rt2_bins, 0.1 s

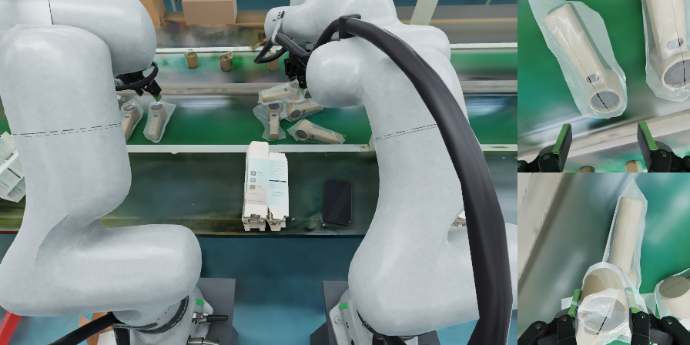R 751 -94 82, -3 1 -100, -83 -56 2, 47. L 697 449 94, 25 -10 -96, 37 93 0, 71. Camera -110 5 717, 59 4 -80, 3 -100 -3

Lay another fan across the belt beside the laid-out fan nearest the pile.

0 127 137 128 129 128 143 236 128 128 128 128 128 128 43
